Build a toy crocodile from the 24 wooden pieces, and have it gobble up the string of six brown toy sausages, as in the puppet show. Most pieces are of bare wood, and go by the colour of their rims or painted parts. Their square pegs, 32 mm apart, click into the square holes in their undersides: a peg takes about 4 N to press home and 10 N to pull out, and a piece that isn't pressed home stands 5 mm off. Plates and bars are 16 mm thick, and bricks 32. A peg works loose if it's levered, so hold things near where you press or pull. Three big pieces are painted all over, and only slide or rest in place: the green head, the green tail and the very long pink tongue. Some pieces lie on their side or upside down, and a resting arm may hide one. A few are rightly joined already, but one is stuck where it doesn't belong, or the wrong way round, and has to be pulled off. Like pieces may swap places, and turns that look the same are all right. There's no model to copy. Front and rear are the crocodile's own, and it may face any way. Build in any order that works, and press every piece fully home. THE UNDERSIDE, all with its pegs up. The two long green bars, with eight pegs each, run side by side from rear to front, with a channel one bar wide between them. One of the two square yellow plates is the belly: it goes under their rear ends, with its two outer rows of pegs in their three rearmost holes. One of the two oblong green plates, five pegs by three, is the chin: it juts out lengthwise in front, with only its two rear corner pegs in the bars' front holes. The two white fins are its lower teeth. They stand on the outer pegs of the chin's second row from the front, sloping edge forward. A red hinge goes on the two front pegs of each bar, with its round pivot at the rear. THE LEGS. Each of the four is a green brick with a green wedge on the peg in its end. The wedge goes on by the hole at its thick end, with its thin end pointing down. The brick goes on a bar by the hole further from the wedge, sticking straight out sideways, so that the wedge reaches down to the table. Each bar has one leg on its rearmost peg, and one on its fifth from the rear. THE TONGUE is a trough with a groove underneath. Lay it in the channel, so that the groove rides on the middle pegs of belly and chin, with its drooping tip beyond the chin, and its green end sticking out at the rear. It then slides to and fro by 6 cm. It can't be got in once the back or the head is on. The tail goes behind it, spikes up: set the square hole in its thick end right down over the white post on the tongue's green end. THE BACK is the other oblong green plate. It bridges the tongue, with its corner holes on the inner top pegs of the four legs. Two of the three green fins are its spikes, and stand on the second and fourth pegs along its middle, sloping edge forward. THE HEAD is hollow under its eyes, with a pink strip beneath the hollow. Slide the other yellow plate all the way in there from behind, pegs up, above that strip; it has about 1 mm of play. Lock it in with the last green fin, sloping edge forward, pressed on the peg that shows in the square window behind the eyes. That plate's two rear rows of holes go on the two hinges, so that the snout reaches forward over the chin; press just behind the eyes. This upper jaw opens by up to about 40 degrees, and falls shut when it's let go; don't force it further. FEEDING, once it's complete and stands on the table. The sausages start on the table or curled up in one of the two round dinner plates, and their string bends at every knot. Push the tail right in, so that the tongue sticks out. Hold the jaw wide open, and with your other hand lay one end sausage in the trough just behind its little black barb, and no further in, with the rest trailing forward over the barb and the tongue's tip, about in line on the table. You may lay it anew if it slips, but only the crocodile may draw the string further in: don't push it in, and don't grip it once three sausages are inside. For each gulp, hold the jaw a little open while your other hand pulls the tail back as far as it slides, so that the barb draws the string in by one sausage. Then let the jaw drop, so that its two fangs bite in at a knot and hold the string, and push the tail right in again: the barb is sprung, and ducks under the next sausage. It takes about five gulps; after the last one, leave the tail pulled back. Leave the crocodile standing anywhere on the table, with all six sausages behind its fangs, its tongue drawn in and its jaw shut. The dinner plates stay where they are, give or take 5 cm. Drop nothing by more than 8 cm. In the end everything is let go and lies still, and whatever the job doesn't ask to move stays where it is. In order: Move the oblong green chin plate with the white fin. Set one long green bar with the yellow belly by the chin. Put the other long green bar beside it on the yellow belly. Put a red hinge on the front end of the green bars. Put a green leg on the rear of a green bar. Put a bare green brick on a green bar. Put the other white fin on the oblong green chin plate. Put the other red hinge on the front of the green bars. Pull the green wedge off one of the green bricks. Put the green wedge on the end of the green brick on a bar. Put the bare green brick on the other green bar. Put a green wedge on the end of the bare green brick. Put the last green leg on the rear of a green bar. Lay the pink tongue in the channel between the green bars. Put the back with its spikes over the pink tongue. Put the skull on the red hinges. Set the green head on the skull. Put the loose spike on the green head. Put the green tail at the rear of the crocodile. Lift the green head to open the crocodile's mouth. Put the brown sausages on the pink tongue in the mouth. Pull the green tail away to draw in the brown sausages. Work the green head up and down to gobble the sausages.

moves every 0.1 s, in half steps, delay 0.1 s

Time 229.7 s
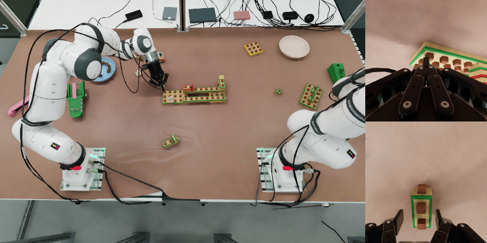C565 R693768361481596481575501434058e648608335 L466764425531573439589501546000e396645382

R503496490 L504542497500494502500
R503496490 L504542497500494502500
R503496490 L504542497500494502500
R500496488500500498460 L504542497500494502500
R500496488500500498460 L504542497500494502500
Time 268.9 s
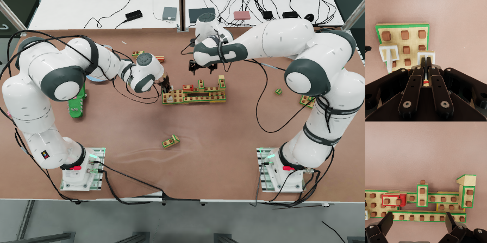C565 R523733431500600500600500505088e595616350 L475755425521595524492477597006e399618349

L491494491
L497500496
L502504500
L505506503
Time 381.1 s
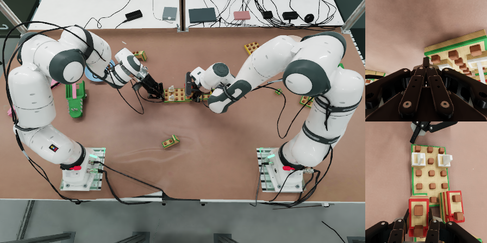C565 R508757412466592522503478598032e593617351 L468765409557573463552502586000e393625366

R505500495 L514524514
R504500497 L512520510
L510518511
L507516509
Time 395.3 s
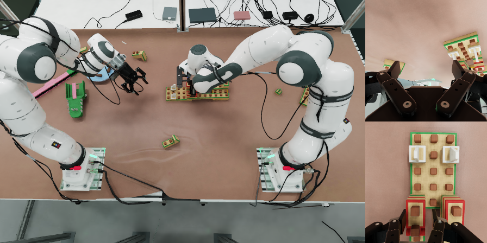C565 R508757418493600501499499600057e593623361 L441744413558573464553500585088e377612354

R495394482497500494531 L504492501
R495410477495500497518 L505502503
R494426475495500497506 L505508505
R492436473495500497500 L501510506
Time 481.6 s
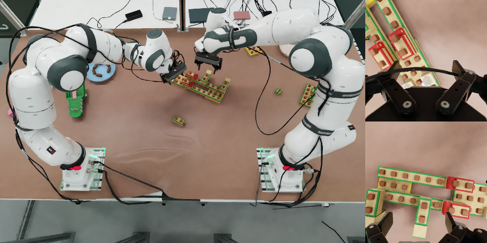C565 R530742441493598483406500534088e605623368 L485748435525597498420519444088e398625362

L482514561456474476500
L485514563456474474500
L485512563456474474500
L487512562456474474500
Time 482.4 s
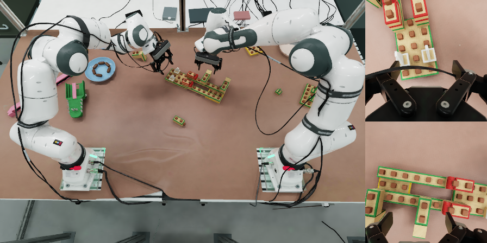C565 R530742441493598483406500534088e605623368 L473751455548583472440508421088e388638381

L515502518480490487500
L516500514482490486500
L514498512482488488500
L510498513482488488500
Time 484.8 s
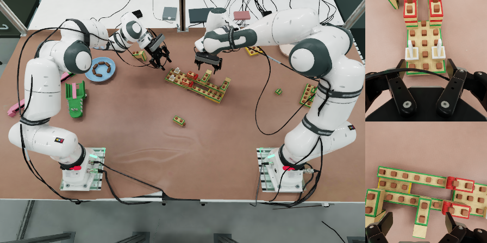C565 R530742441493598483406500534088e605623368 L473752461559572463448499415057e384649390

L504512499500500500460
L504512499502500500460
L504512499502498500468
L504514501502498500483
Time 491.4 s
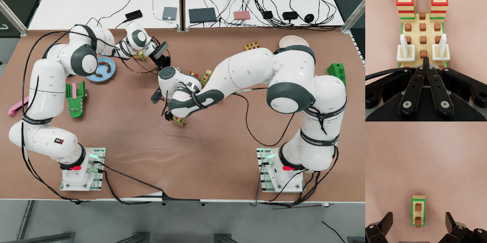C565 R486754380503600500553499585088e577624342 L477764458559572463449497414000e387655391

R501498490501510506500 L488540504507504505500
R501498490501510506500 L488540504507504505500
R500498488501508506500 L488540504507504505500
R501496490501506504500 L488540504507504505500
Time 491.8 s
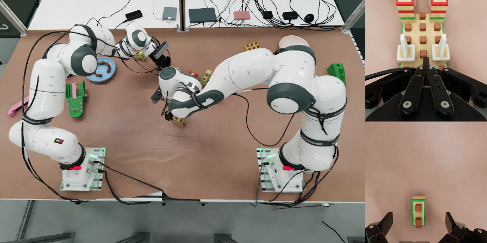C565 R486755380501600500555499583088e577623342 L477764458559572463449497414000e387655391

R501496492 L488540504507504505500
R501496496 L488540504507504505500
L488540504507504505500
L488540504507504505500
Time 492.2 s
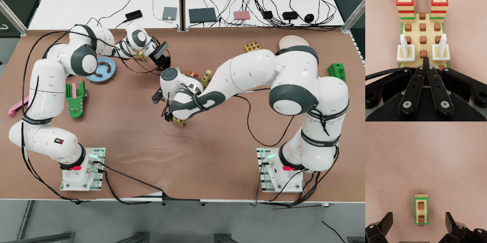C565 R486754379500600500556500583088e578622340 L477764458559572463449497414000e387655391

R498504502 L488540504507504505500
R496504503 L488540504507504505500
R496504501 L488540504507504505500
R496504501 L488540504507504505500
R496504501 L488540504507504505500
R496504501 L488540504507504505500
R496504501 L488540504507504505500
R496504501 L488540504507504505500
R496504501 L488540504507504505500
R496504501 L488540504507504505500
R496504501 L488540504507504505500
R496502501 L488540504507504505500
R496502501 L488540504507504505500
R496500501 L488540504507504505500
R496500501 L488540504507504505500
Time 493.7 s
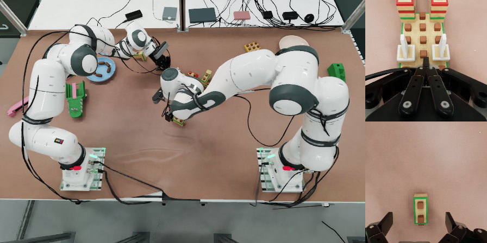C565 R486754379500600500557500582088e578622340 L477764458559572463449497414000e387655391

R496500501 L488540504507504505500
L488540504507504505500
L488540504507504505500
L488540504507504505500
L488540504507504505500
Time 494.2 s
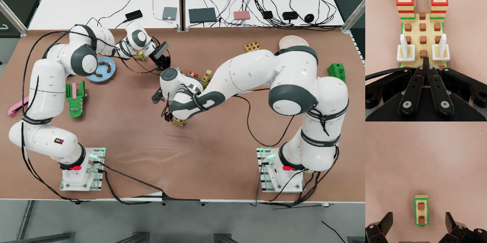C565 R486754379500600500556500583088e577623340 L477764458559572463449497414000e387655391

L488540504507504505500
R502522500500498500469 L488540504507504505500
R504544499500494500469 L488540504507504505500
R504564499500494500471 L488540504507504505500
R504574499500494500487 L488540504507504505500
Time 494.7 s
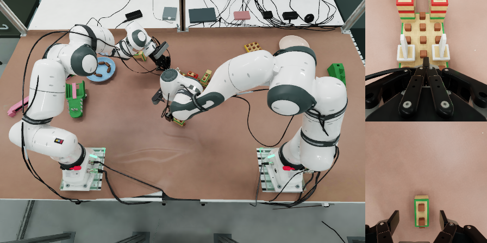C565 R486758379500600500556500583057e576624341 L477764458559572463449497414000e387655391

R504568501 L488540504507504505500
R504554501 L488540504507504505500
R503530504 L488540504507504505500
R501510504 L488540504507504505500
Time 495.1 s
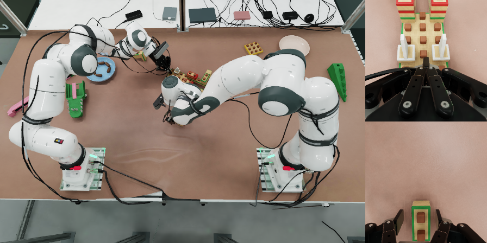C565 R486768378501600500555500583057e572628343 L477764458559572463449497414000e387655391

R501498506 L488540504507504505500
R501494506 L488540504507504505500
R503494506 L488540504507504505500
R503496504 L488540504507504505500
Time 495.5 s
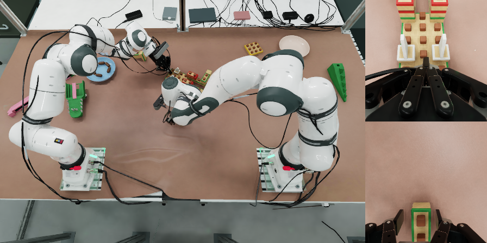C565 R486768378500600500555500584057e571629343 L477764458559572463449497414000e387655391

R505496503500498500460 L488540504507504505500
R505496503500500500460 L488540504507504505500
R504496501500500500460 L488540504507504505500
R504496499500500500461 L488540504507504505500
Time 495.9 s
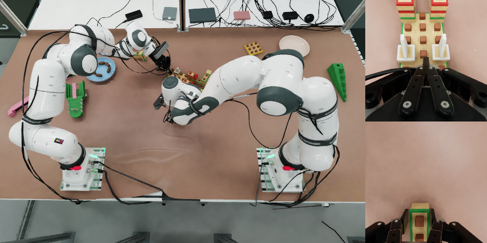C565 R486768379500600500554500584032e572629343 L477764458559572463449497414000e387655391

R504496497500500500469 L488540504507504505500
R504496497500500500469 L488540504507504505500
R504496497500500500469 L488540504507504505500
R504496497 L488540504507504505500
R504496499 L488540504507504505500
R504498499 L488540504507504505500
R504498499 L488540504507504505500
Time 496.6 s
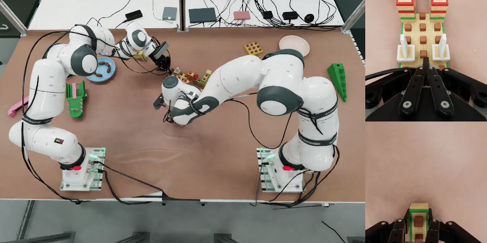C565 R486768379500600499554501584032e572628343 L477764458559572463449497414000e387655391

R506486499 L488540504507504505500
R504472499 L488540504507504505500
R504430499 L488540504507504505500
R506392497 L488540504507504505500
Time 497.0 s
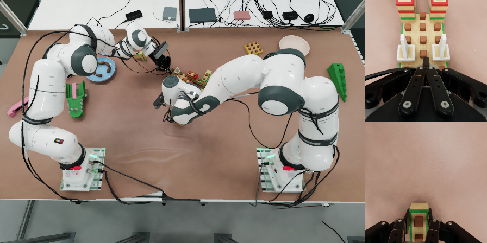C565 R485765379499600500554501584032e574626342 L477764458559572463449497414000e387655391

R508362497 L488540504507504505500
R509346495 L488540504507504505500
R509388495 L488540504507504505500
R507438495 L488540504507504505500
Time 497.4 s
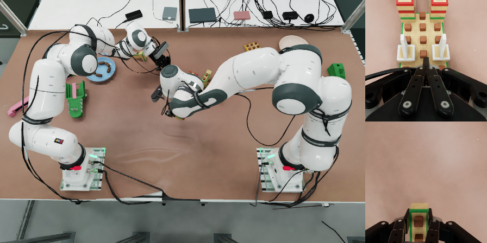C565 R486744379499600500554500584032e581620339 L477764458559572463449497414000e387655391

R505484495 L488540504507504505500
R503512495 L488540504507504505500
R501518496 L488540504507504505500
R498514498 L488540504507504505500
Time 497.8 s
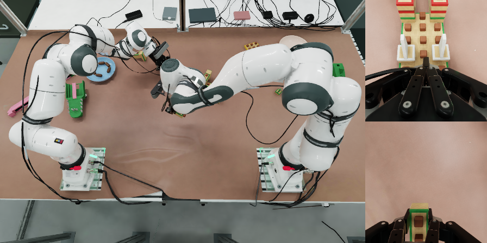C565 R487741379499600500554500584032e584617338 L477764458559572463449497414000e387655391

R494510499 L488540504507504505500
R492508501 L488540504507504505500
R492504501 L488540504507504505500
R490500501 L488540504507504505500
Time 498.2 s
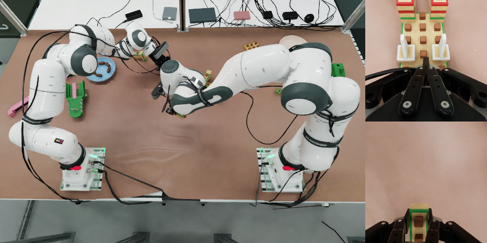C565 R487742378500600500554500584032e583618338 L477764458559572463449497414000e387655391

R492498501 L488540504507504505500
R494498501 L488540504507504505500
L488540504507504505500
L488540504507504505500
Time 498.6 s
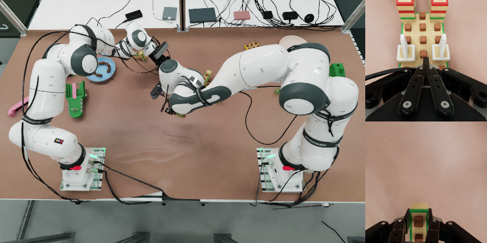C565 R486742379500600500554500584032e583618338 L477764458559572463449497414000e387655391

L488540504507504505500
L488540504507504505500
R508504511496512503490e503500506 L488540504507504505500
R529512546489540506490e511500521 L488540504507504505500
R558524599479582511490e524500541 L488540504507504505500
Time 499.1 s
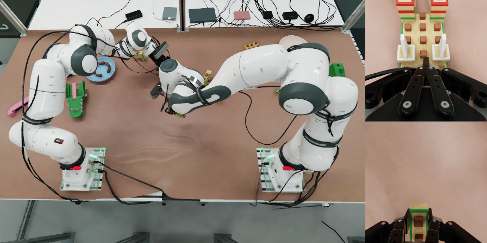C565 R487742380499600497558502581032e584618341 L477764458559572463449497414000e387655391

R597534654472626516490e539500563 L488540504507504505500
R631542699468658519490e555498575 L488540504507504505500
R660544716468674519490e567496575 L488540504507504505500
R672540700470672516490e570494565 L488540504507504505500
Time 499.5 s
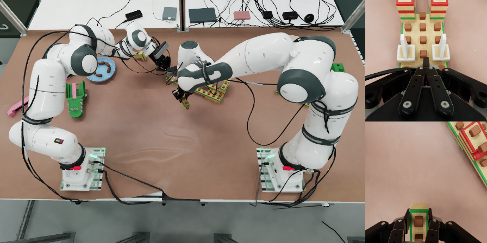C565 R503747406484598485595519523032e589619350 L477764458559572463449497414000e387655391

R658532659473650512490e563494546 L488540504507504505500
R613520601481610507490e546492524 L488540504507504505500
R557510544490566503490e525492505 L488540504507504505500
R513502506498534500490 L488540504507504505500
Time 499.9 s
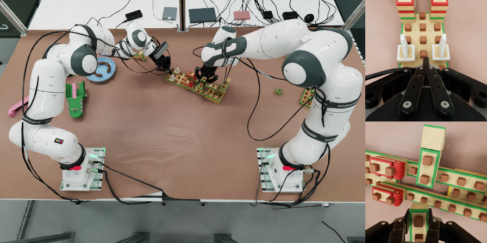C565 R525752430469594487589523460032e597619358 L477764458559572463449497414000e387655391

R492500489502518500490 L488540504507504505500
R492500485504512499490 L488540504507504505500
R499500490504510497490 L488540504507504505500
R505500493504510497490 L488540504507504505500
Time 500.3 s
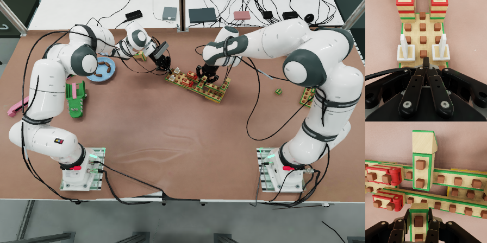C565 R523752429468594488586523455032e598619358 L477764458559572463449497414000e387655391

R507498493504508497490 L488540504507504505500
R507496495 L488540504507504505500
R507492495 L488540504507504505500
R508490497 L488540504507504505500
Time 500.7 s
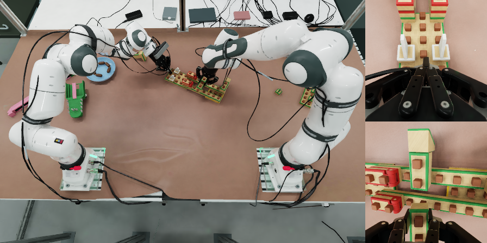C565 R523753428469595490585523453032e597619358 L477764458559572463449497414000e387655391

R506492499 L488540504507504505500
R502496500 L488540504507504505500
L488540504507504505500
L488540504507504505500
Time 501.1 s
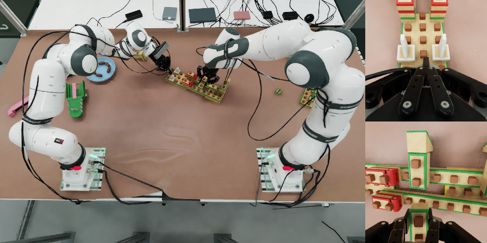C565 R524751428469595491585523453032e598618356 L477764458559572463449497414000e387655391

R498504500 L488540504507504505500
R498504502 L488540504507504505500
R498504502 L488540504507504505500
L488540504507504505500
L488540504507504505500
L488540504507504505500
L488540504507504505500
L488540504507504505500
L488540504507504505500
L488540504507504505500
L488540504507504505500
L488540504507504505500
L488540504507504505500
R496498503 L488540504507504505500
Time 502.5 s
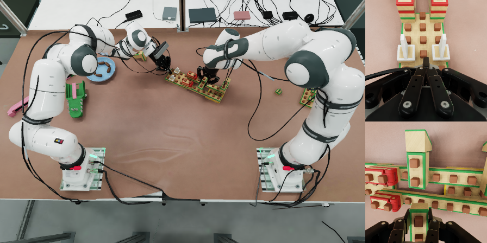C565 R524752428469595491585523452032e598618356 L477764458559572463449497414000e387655391

R497498505 L488540504507504505500
R498498502 L488540504507504505500
L488540504507504505500
L488540504507504505500
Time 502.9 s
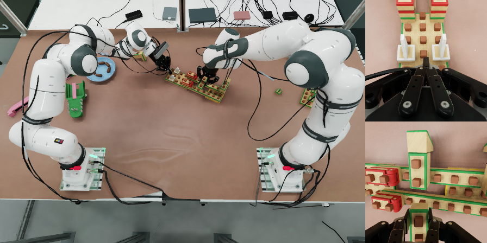C565 R524752428469595491585523453032e598618357 L477764458559572463449497414000e387655391

L488540504507504505500
R502508498 L488540504507504505500
R502516500 L488540504507504505500
R502520500 L488540504507504505500
R502522500 L488540504507504505500
R500516502 L488540504507504505500
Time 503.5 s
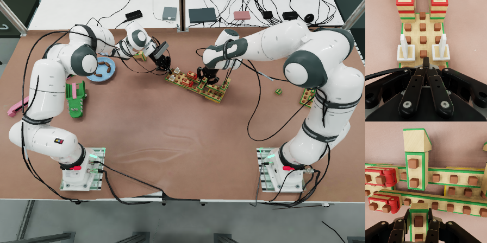C565 R524754427469595490585522452032e597619357 L477764458559572463449497414000e387655391

R499516504 L488540504507504505500
R499516506 L488540504507504505500
R499516508 L488540504507504505500
R499512508 L488540504507504505500
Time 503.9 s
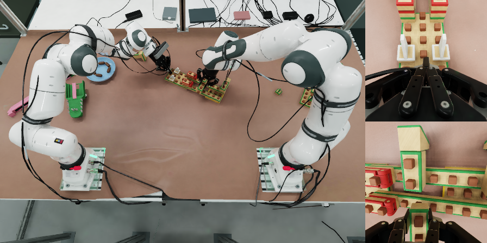C565 R524756427470595489585522452032e596620358 L477764458559572463449497414000e387655391

R499508508 L488540504507504505500
R497504508 L488540504507504505500
R497502508 L488540504507504505500
R499502504 L488540504507504505500
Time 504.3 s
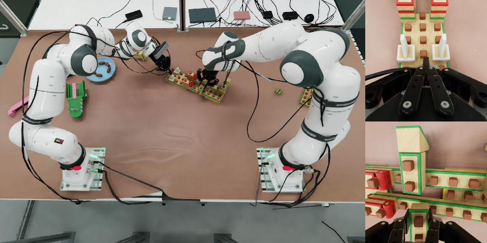C565 R524757428469595490585522452032e596620359 L477764458559572463449497414000e387655391

L488540504507504505500
L488540504507504505500
L488540504507504505500
L488540504507504505500
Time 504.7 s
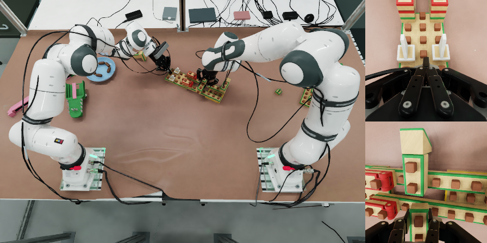C565 R524757428469595491585523453032e596620359 L477764458559572463449497414000e387655391

R504500497 L488540504507504505500
R504498499 L488540504507504505500
R504498499 L488540504507504505500
R504498497 L488540504507504505500
R504498497 L488540504507504505500
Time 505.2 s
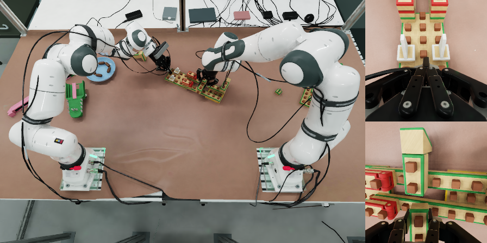C565 R524757428469595491585523453032e596620359 L477764458559572463449497414000e387655391

L488540504507504505500
L488540504507504505500
L488540504507504505500
L488540504507504505500
L488540504507504505500
L488540504507504505500
L488540504507504505500
L488540504507504505500
L488540504507504505500
L488540504507504505500
L488540504507504505500
L488540504507504505500
R502504498 L488540504507504505500
R502512498 L488540504507504505500
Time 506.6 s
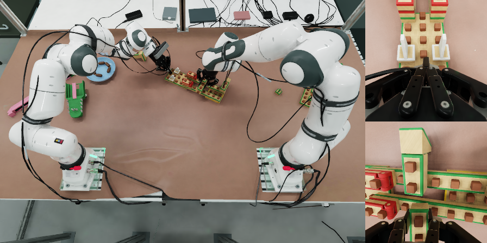C565 R524757428469595491585523453032e596620359 L477764458559572463449497414000e387655391

R502518498 L488540504507504505500
R500522500 L488540504507504505500
R498520502 L488540504507504505500
R494516503 L488540504507504505500
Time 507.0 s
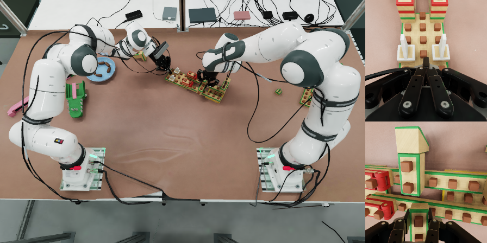C565 R525758427469595491585523453032e596620359 L477764458559572463449497414000e387655391

R490516501 L488540504507504505500
R486516500 L488540504507504505500
R480516499 L488540504507504505500
R478516499 L488540504507504505500
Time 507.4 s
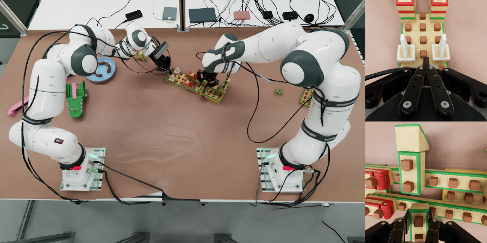C565 R524758427469595491585523453032e596620359 L477764458559572463449497414000e387655391

R476516501 L488540504507504505500
R474516500 L488540504507504505500
R469518498 L488540504507504505500
R465518497 L488540504507504505500
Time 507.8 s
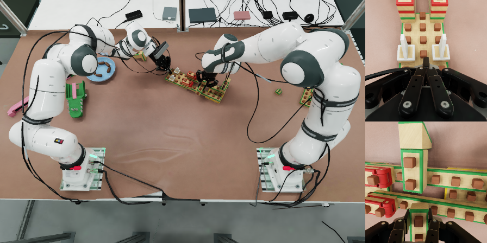C565 R523758427469595491585524454032e596620359 L477764458559572463449497414000e387655391

R467518497 L488540504507504505500
R469520494 L488540504507504505500
R471520494498504488490 L488540504507504505500
R473520494501506478490 L488540504507504505500
